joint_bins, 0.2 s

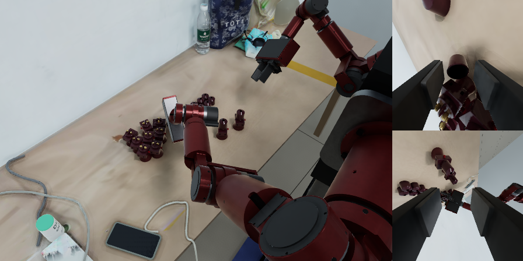R joints 131 -100 90 85 50 -104 -16, 398 -196 183, 7 84 -54, -73 41 55, 37. L joints -126 -111 142 -37 -8 41 71, 590 64 40, 46 -36 -81, -67 46 -58, 38. Camera 77 584 895, 38 -50 -78, -79 -61 0

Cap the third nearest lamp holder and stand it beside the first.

128 128 128 128 128 128 128 114 128 127 128 129 128 128 128 119
